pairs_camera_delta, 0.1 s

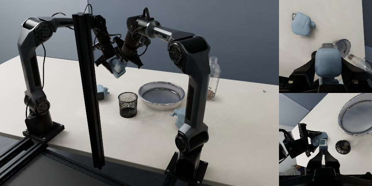R -68 -139 1018, -30 40 87, 66 74 -11, 3. L -113 -124 1116, 32 72 61, 76 -58 29, 60. Camera 649, 0 -86 -50

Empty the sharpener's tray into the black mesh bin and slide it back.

R: position x=+5 y=-3 z=+6 rotation rx=+0.8 ry=+0.2 rz=+0.8 grip=-3 | L: position x=+2 y=+2 z=-1 rotation rx=-0.3 ry=+0.4 rz=+0.1 grip=-41
